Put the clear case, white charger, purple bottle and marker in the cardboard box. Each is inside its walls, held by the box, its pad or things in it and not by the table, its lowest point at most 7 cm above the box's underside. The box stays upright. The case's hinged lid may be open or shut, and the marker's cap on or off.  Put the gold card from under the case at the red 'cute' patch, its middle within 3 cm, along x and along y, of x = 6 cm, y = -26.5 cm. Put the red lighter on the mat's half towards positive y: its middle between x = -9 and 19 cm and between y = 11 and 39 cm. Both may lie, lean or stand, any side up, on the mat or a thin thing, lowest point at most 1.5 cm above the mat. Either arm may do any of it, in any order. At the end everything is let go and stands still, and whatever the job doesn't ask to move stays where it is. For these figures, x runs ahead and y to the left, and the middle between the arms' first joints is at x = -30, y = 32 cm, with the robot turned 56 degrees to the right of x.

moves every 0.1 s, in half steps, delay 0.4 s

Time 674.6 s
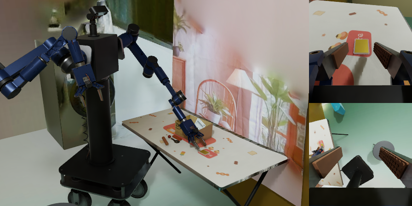C520 R431620570527596491413520454076 L572717648552563443426500432055

L500490500
L496466500504502500500
L495446504507502502500
L479422523520500503500
L457408539536500506500
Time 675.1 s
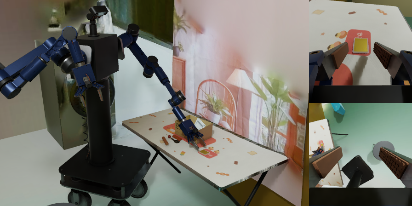C520 R431620570527596491413520454076 L571718648552564443426499432055

L433426557547502511500
L419452575551502511500
L415482581549504512495
L412504579548504514495
L429526573543502512493
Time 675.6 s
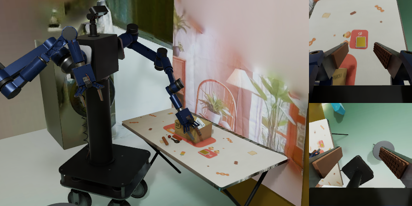C520 R431620570527596491413520454076 L563702656548577459426512434055

L448538555533502509500
L469538533517502506500
L490532512
L498516507
L499504503
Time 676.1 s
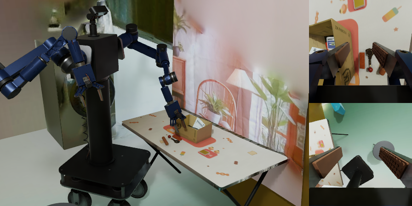C520 R431620570527596491413520454076 L542702677538593496421530446048

hold
hold
L511514502500498500495
L520530503500498500495
L525544504496494501492
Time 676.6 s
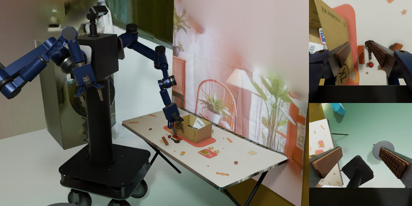C520 R431620570527596491413520454076 L539707681535593501420531448048

L525554504493488505492
L519546506496490506492
L511534502497496503492
L506522500498498501492
L503514501500498500492
L501508497500500500492
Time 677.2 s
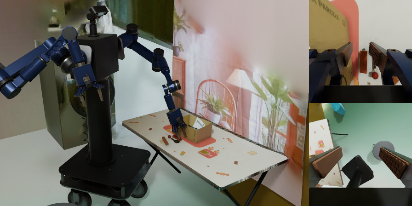C520 R431620570527596491413520454076 L545716681534594500423528443036

L500502500500500500492
L500500500500500500492
L500500500500500500492
L500500500500500500495
hold
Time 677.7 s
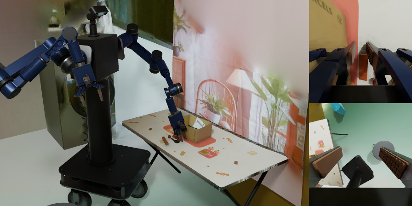C520 R431620570527596491413520454076 L547721681533594499423526441021

hold
hold
L491500510
L482500520
L475500535500496500500
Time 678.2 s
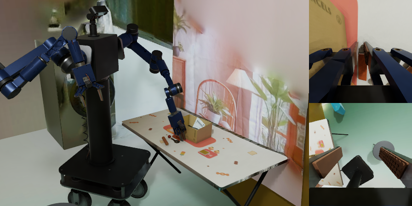C520 R431620570527596491413520454076 L546721681533594499423526442011

L470500545500494500500
L469500548502496499500
L469500548500494500500
L464502547501494502500
L463502545501494502500
L462500546499494503500
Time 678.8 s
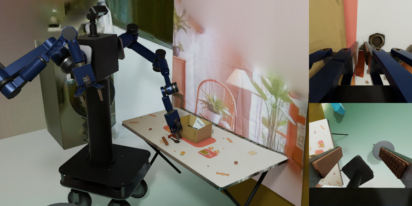C520 R431620570527596491413520454076 L540721688533594500425526439011

L463500545500494504500
L463500545500494504500
L462502546500494504500
L463502545501492504500
L463500544501492502500
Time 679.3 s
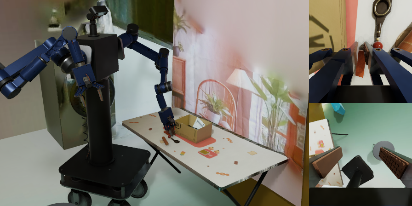C520 R431620570527596491413520454076 L530721701531595502429525434011

L468500535
L476500526501498502500
L488500515
L499500503
L500500500
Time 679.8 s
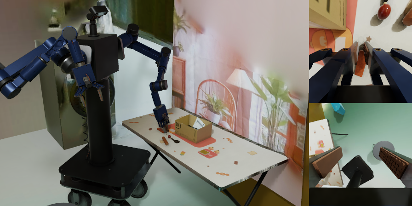C520 R431620570527596491413520454076 L520721712528596504432523430011

hold
L502484495
L506466487
L484430487
L462400490
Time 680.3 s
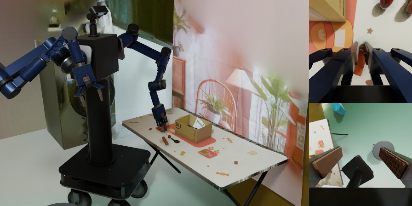C520 R431620570527596491413520454076 L518721715528596504433522430011

L471410491
L488434496
L497464499
L499490498
hold
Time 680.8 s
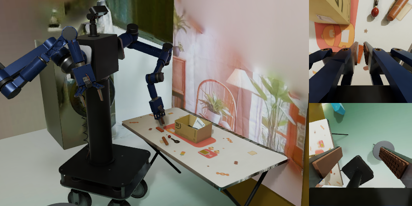C520 R431620570527596491413520454076 L513706713527596505433522430011

hold
hold
L500500500500500500540
L500500500499500498540
L500500500500500500540
L500500500500500500534
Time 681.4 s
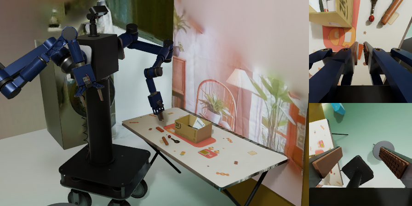C520 R431620570527596491413520454076 L512699712528596504432522430011

L502500499500500500522
L500500500500500500511
hold
hold
hold
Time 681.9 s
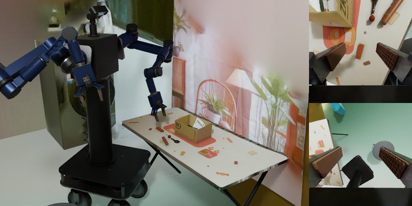C520 R431620570527596491413520454076 L512699713528596504433523430069

hold
hold
hold
hold
hold
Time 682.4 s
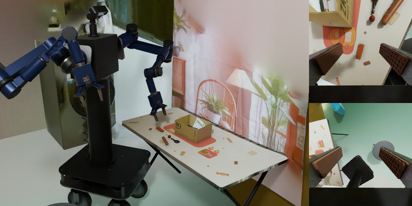C520 R431620570527596491413520454076 L512699713528596504433523430075

hold
hold
hold
hold
hold
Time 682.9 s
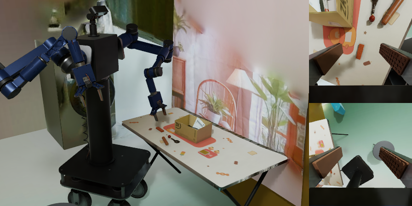C520 R431620570527596491413520454076 L512699713528596504433523430075

hold
hold
hold
hold
hold
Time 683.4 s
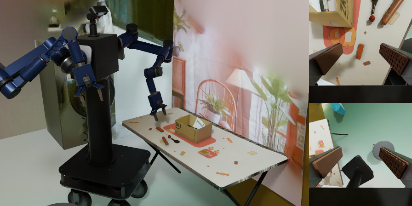C520 R431620570527596491413520454076 L512699713528596504433523430075

done
